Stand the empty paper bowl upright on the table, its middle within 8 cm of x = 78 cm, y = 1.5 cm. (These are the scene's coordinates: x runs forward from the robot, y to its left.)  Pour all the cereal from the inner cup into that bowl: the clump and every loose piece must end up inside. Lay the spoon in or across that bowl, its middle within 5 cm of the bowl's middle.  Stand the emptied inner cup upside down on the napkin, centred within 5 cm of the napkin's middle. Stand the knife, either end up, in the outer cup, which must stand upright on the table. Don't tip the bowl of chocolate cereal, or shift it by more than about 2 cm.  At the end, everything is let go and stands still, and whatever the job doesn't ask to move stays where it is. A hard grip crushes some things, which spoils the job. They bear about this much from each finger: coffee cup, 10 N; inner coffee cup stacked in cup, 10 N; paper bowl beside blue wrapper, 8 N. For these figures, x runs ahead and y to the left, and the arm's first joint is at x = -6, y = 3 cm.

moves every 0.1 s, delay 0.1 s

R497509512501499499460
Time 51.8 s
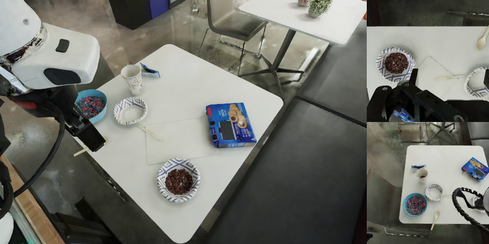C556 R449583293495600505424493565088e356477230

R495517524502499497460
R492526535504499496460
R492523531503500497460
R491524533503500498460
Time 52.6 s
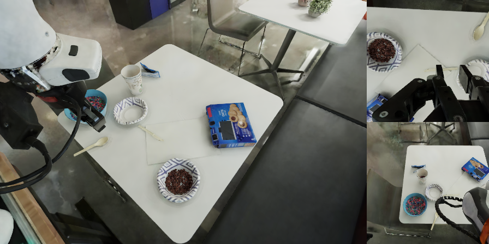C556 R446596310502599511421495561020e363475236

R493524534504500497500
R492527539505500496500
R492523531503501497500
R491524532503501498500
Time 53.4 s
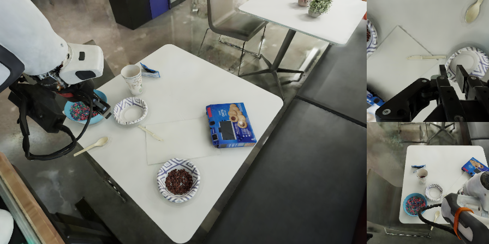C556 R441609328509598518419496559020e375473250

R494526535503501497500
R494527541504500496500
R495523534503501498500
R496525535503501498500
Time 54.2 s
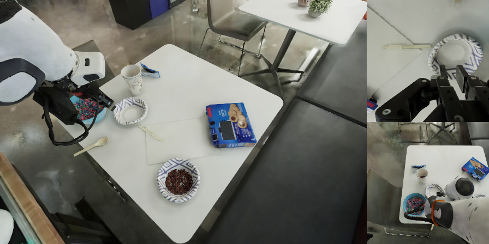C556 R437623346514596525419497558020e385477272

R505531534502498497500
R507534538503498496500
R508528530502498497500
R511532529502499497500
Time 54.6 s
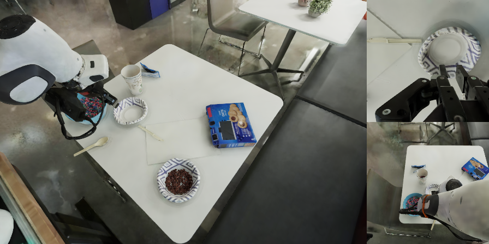C556 R436630355517595527418498557020e390482284

R514533530502499498500
R515535532502499497500
R514530527502499498500
R514528524
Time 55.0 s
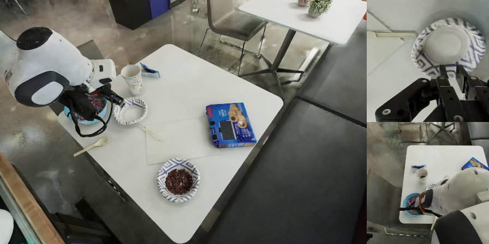C556 R439639363519594529417499556020e395489294

R513525521
R513521519502499498500
R513518517502498498500
R511515514
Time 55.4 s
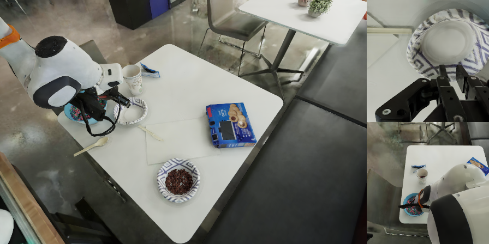C556 R441645367520593530417499557020e399495300

R509513512
R508510511
R508509510
R507509510
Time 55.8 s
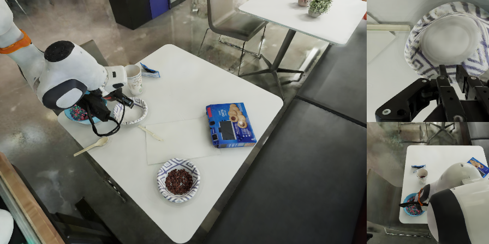C556 R443649370520593530417499556020e402499303

R507509509
R506507508
R506504506
R505502504
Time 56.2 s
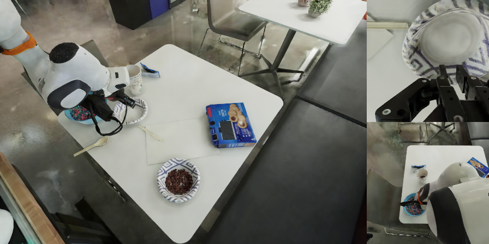C556 R444651371520593530417499556020e402501305

R504501503
R504500502
R504500502
R504500502
R504500502
R504500502
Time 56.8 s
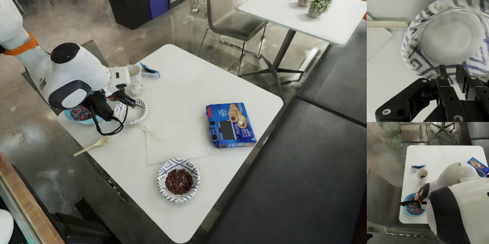C556 R444651372520593530417499556020e403501305

R503501502
R502501501
hold
hold
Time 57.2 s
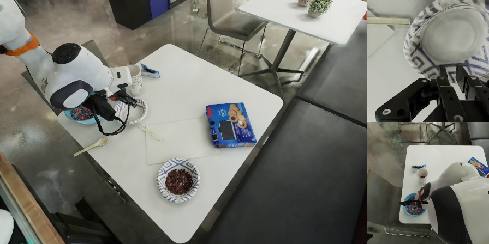C556 R445651372520593531417500555020e403501305

hold
hold
hold
hold
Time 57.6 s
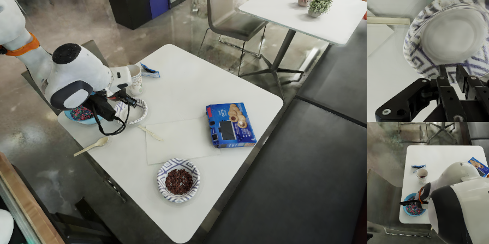C556 R445651372520593531416500555020e404502305

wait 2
R502513503
R505526507
R505534507
R505537506
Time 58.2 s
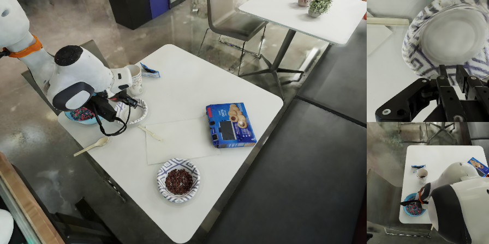C556 R445655373520593531416500555020e405505307

R507528506
R509517507
R520507514
R531500520
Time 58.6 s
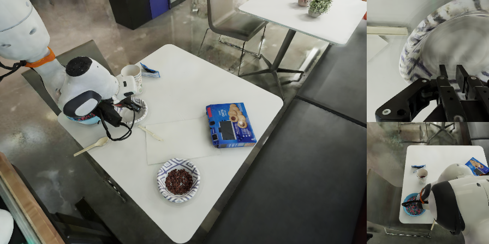C556 R447662374520593531416500555020e409511310

R539499523
R544500524
R533502517
R533504517
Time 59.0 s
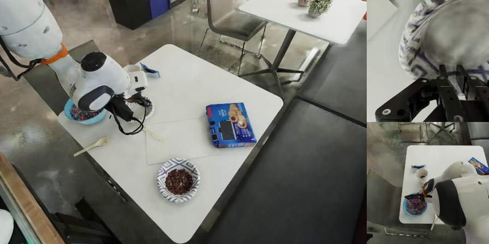C556 R459661381521592532417499555020e412514310

R533505519
R526505515
R530505518
R533505520
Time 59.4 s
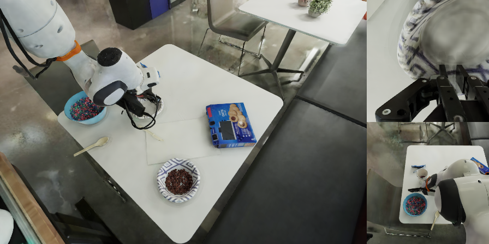C556 R468661385521592532417499555020e415517310

R527504516
R530504518
R533504520
R536504522
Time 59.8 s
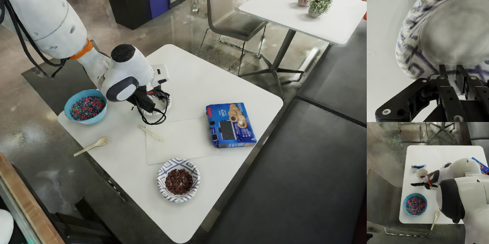C556 R477661390520592532417499555020e417522311

R537504523
R537504523
R536505524
R535505524
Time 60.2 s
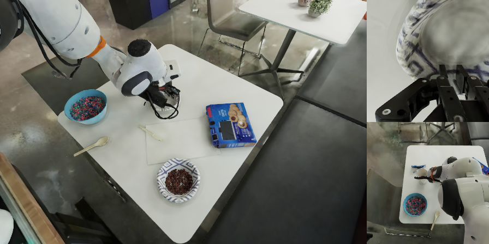C556 R488661396520593532417499555020e420528311

R535505525
R535505525
R535505526
R524504521
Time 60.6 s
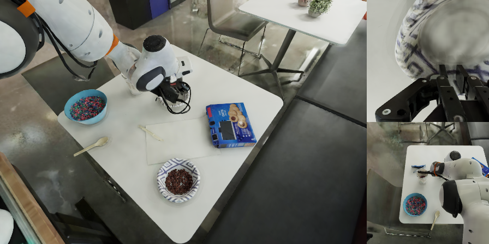C556 R498661401520593532417499555020e423535312

R522504520
R519504519
R518504519
R513503515
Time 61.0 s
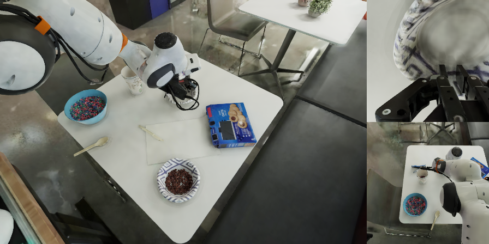C556 R505661405520593532417499555020e425542312

R511503514
R509503512
R508502512
R507502511
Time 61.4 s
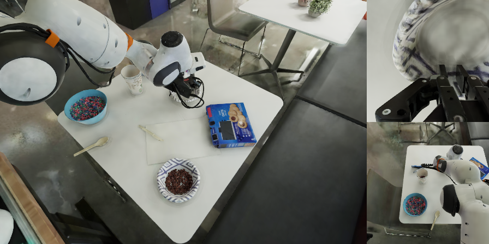C556 R509662407520593532416499555020e426548312

R506502511
R506502511
R505501511
R503501509
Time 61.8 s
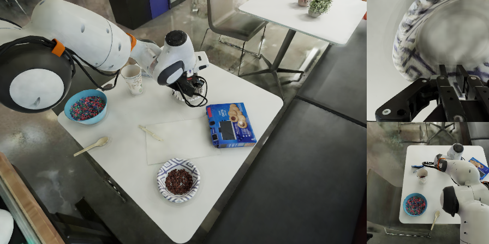C556 R512662409520593532416499555020e426552312

R500501508
R497501506
R496501506
R495501505
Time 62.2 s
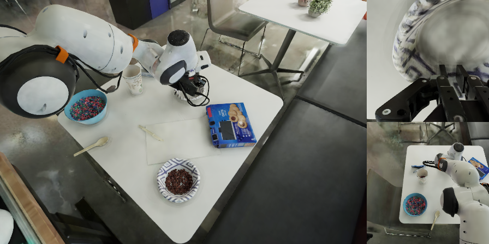C556 R514662410520592533416499555020e426555312

R494500504
R494500504
R494500504
R494500504
R494500504
R494500504
R494501503
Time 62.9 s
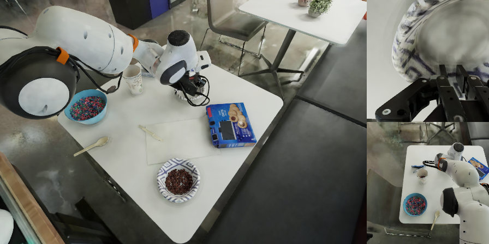C556 R514662410520592532416499554020e426555312

R494500504
R495501504
R495500504
R492479503499501500514
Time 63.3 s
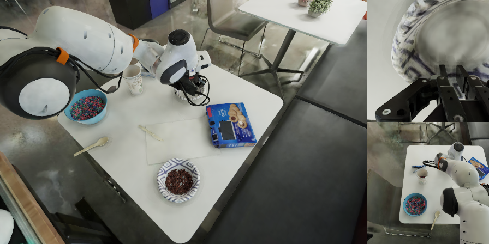C556 R513662410520593532416499554020e426554312

R490457503498501500514
R476452502497502501511
R461453498495503503500
R449462493493504505500
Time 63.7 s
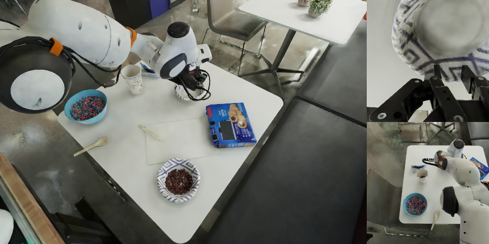C556 R512653413521592533416499554034e425548313

R442470488491505507500
R440474484490506507500
R442476482491506507500
R442475481491506506500
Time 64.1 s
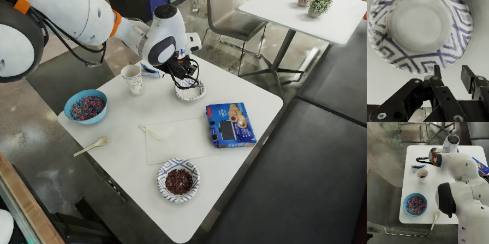C556 R499646414517595528418498557034e419535315

R442474481491506506500
R443474481491506506500
R442473481491506506500
R443473481491507506500
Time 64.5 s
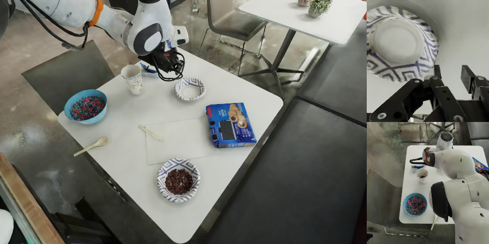C556 R485641413513597522420497560034e413525316

R444473481491507506500
R444473482491507506500
R444473482491507506500
R445473482491506505500
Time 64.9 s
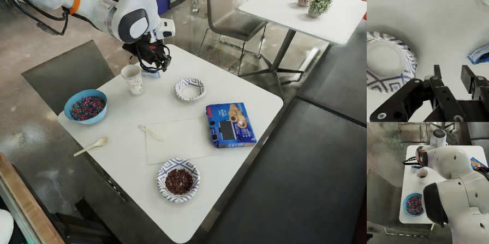C556 R471635412508599514423497564034e406517316

R445475483491506505500
R445476483491506505500
R448479483492506504500
R460483484494506503500
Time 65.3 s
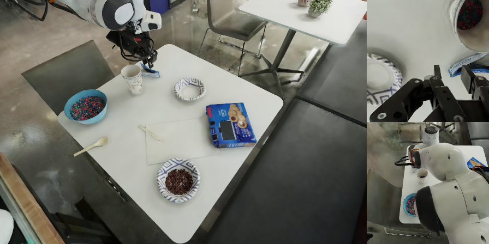C556 R457630412503600507425498567034e401512315

R465490484495505502500
R470496484495504502500
R472500485495504502500
R474500487496504501500
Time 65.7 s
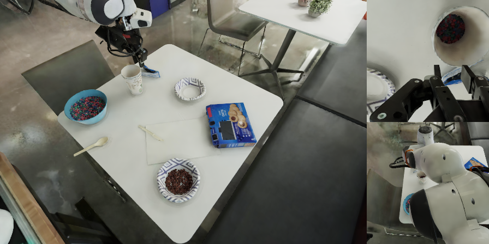C556 R450629410501600504427498568034e397509315

R476499488496503501500
R479497489497503501500
R481496489497503501500
R482496489497503501500
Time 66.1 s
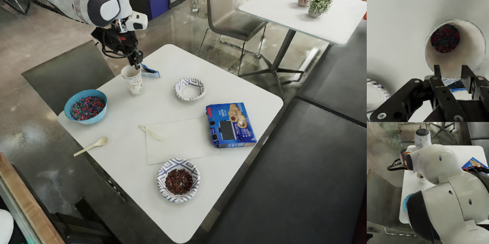C556 R446631410501600503428499569034e396509315

R481496490497503501500
R481495490497503501500
R484494491497503501500
R486493491498502500500
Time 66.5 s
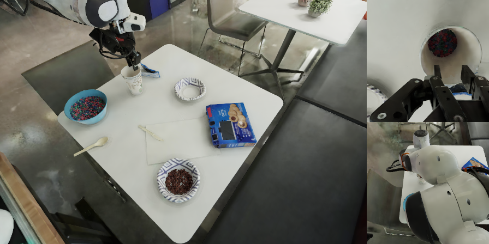C556 R443632410500600501428499570034e395509315

R489493491
R490493491
R490493491
R491492491
R491492491
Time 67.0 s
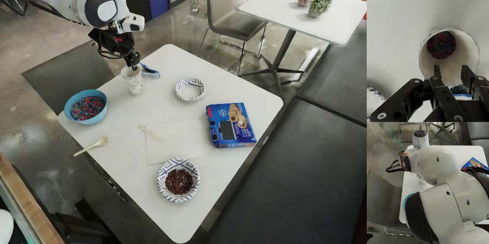C556 R442632409500600501428499570034e395509315

R492492492
R493493492
R494495493
R495495494
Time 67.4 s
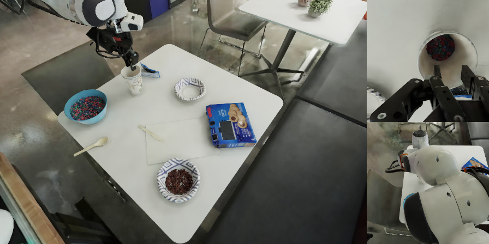C556 R441631408500600501429499570034e394508315

R496496495
R497497496
R497497496
R497497497
R497497497
R497497497
R497497497
R497497497
R497497497
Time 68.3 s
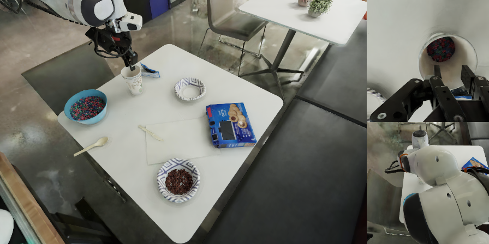C556 R441631408500600500429500571034e394507314

R497498498
R498499498
hold
hold
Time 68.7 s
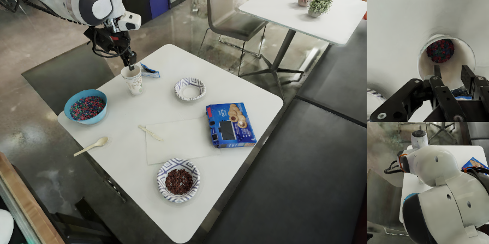C556 R440630407500600500429500571034e393507314

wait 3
R501508500
R502514500
R502519500
R503518502
R504520505
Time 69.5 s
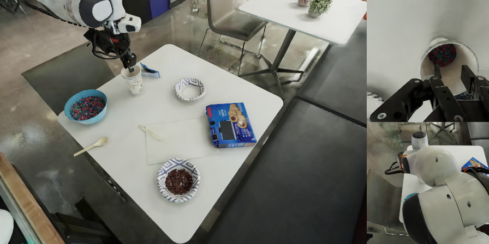C556 R440632405500600499430501571034e393507314

R505519507
R505519508
R505519508
R504518509
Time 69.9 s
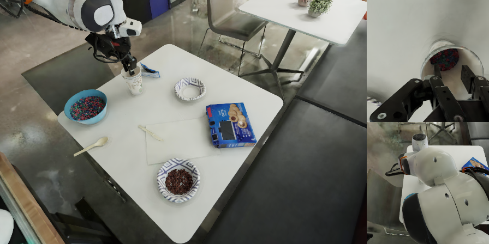C556 R440636405500600498430501571034e394508315

R504518509
R504516509
R504513510
R504510510
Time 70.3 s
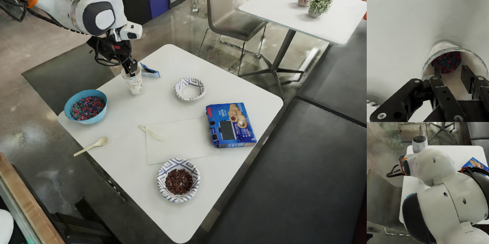C556 R440638405500600498430502571034e394509316

R504509510
R504508510
R504508510
R504508510
R504508510
R503508509
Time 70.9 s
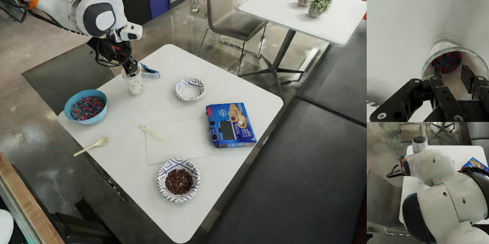C556 R440639405501600499429501571034e394510316

R502506508
R501504506
R500501504
R499499503
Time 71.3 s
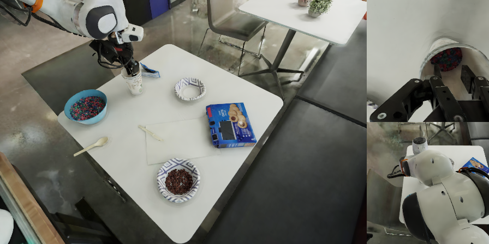C556 R441641407501600499429501571034e394512317

R498498502
R498498502
R498498502
R498498501
R498499501
R498499501
R498499501
R498499501
R498499501
R498498501500500502507
R498498501500500502507
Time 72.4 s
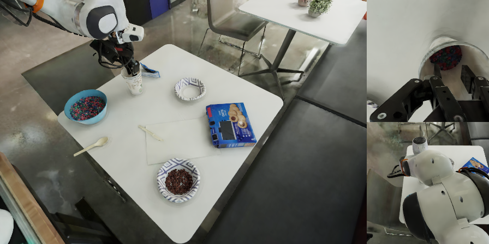C556 R441641407501600500429501571035e395512317

R498498500500500502506
R498499499
R497499499
R497499499
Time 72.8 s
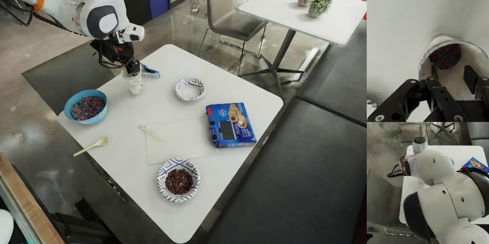C556 R441641407501600500430500571041e395512317

R497499499
R497499499
R497499499
R498499499
R498499499
R499499499
hold
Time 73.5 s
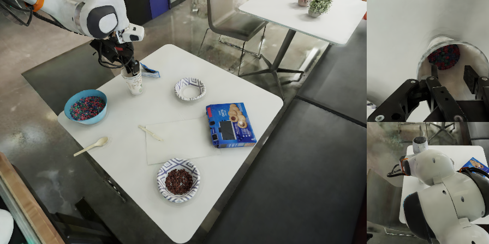C556 R441640408500600500430500571041e395512317

hold
hold
hold
hold
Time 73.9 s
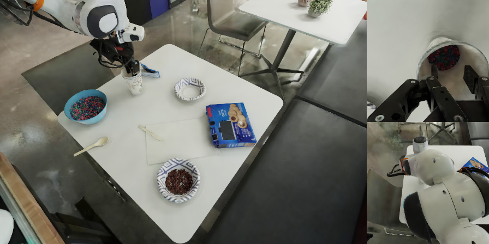C556 R441640407499600500430500571041e395512317

hold
hold
R500500500500500500513
R500499500500500500513
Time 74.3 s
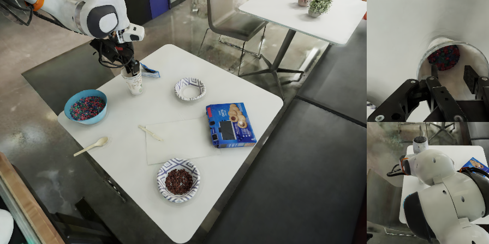C556 R441640407499600500429500571044e395512317

R500499500500500500510
hold
R500489500
R500479500
R500470499
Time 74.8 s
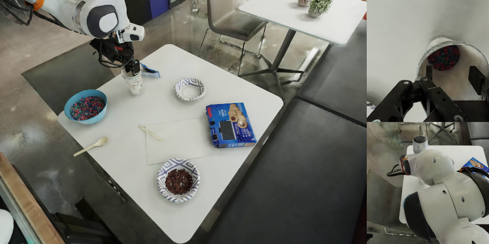C556 R441640408499600500429500571054e395511317

R500463498
R500469496
R500478495
R500488494
